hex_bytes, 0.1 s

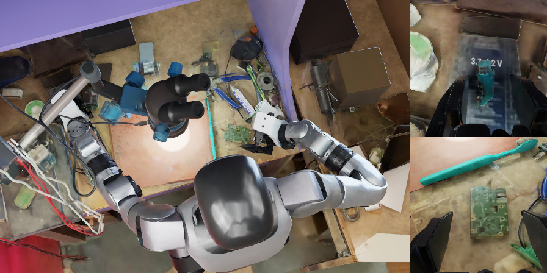R 106 1247 353, -74 65 18, 25 1 97, 65. L -358 1265 439, -39 59 71, 87 -3 49, 38. Camera 1288, 0 96 27, 100 0 0

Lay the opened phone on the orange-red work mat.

80080080080080080033D7D281676081B88483A363
